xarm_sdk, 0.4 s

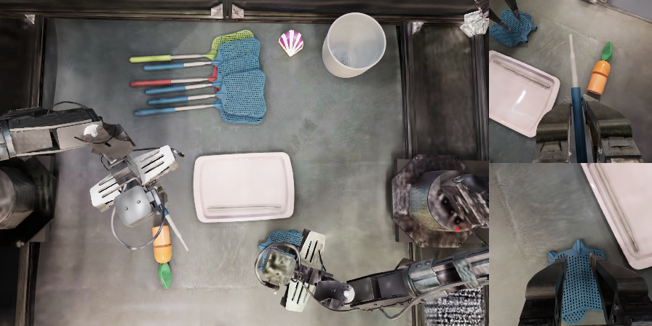R -116 -104 54, 17 50 -85, 94 -33 0, 26. L -15 119 148, -56 -32 -77, -50 87 0, 11. Camera 0 -9 854, 10 -4 -99, 1 -100 4
right.set_servo_cartesian([-115.8, -104.0, 53.8, -180.0, -32.0, 70.8])
right.set_gripper_position(334)
left.set_servo_cartesian([-14.6, 118.6, 148.4, 179.8, -40.1, -150.2])
left.set_gripper_position(145)

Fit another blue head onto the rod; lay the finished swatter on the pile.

right.set_servo_cartesian([-105.9, -81.6, 25.2, -179.8, -32.3, 74.6])
right.set_gripper_position(345)
left.set_servo_cartesian([-14.6, 118.6, 148.3, 179.9, -40.0, -150.2])
left.set_gripper_position(0)
